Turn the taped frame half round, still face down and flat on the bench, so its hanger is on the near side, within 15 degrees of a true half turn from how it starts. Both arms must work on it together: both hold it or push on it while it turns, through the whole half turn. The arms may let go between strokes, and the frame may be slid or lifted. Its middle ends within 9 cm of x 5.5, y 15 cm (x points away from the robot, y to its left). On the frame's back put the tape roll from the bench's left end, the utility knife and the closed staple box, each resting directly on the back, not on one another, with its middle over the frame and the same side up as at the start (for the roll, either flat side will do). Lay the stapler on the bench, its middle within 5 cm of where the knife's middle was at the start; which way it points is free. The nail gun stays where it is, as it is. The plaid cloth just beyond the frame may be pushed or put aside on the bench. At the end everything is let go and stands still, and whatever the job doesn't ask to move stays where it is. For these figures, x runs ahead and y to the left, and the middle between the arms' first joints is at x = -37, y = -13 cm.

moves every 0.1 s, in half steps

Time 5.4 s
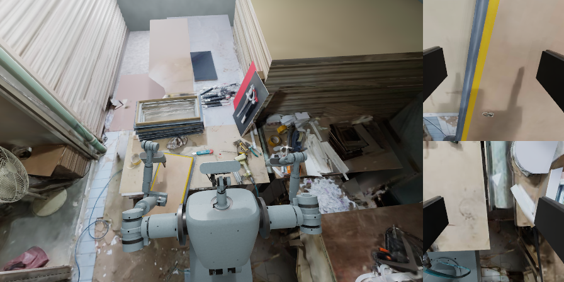C559 R612814389498597526600502502087e634804316 L405818389502600498600498505088e403797325

L525500512504514496475
R502496504 L549506520508526495474
R502496504 L582508534513544489490
R502496502 L609508546517558485500
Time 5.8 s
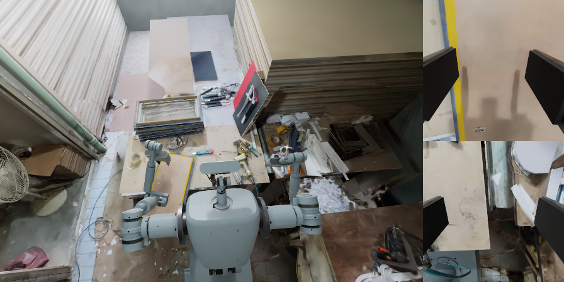C559 R612814389497597526600502502087e634804316 L418818396509599506598492479064e405796326

L623510551519564485500
L626510554521564486500
L627510552521564486500
L630510554521566484500
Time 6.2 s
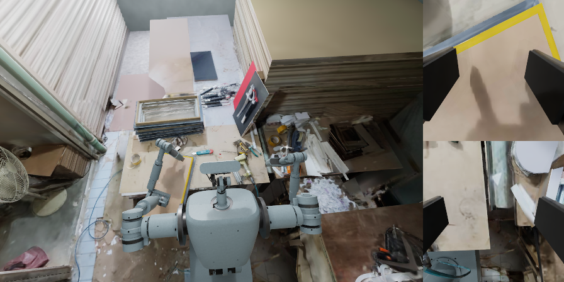C559 R612814389498597526600502502087e634804316 L446819408527595514574489433064e408795329

L628510554519564483500
L624510553519564485500
L615508547519560487500
L609510544517554487500e535470543
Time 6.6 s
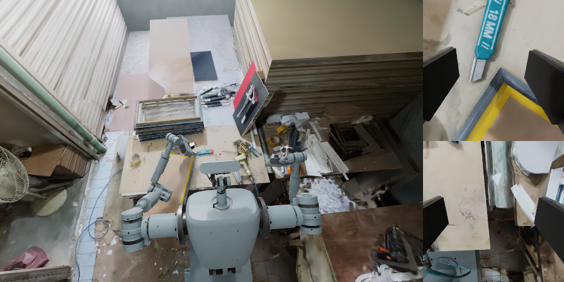C559 R612814389498597526600502502087e634804316 L470820419542590512538495408064e411790337

L580510532511540491500e532474534
L556506522508528495500
L527506510504514498500
L504508500
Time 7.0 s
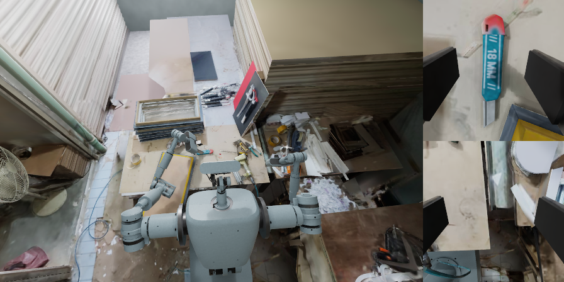C559 R612814389498597526600502502087e634804316 L483820425550586509516501401064e416786342

L498508498
L498508496
L498508496
L498508496
L498504498
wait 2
L508520501
L516540503500496500500
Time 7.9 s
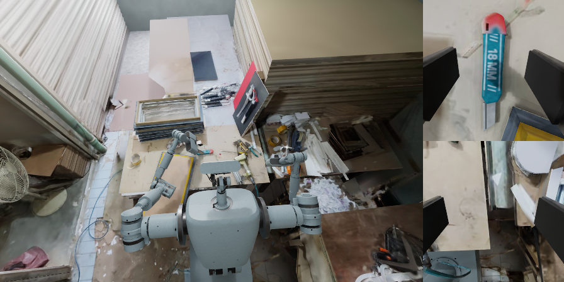C559 R612814389498597526600502502087e634804316 L484823425549587509517501401064e416786342

L516544503
L512542499
L510542499
L508538499
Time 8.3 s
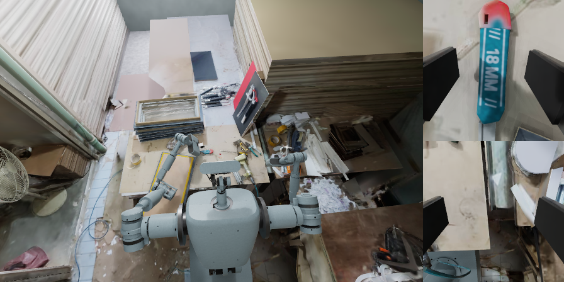C559 R612814389498597526600502502087e634804316 L487832425549587509518500402064e418788340

L506530498
L506524500
L504512500500500500460
L500502498500500500460
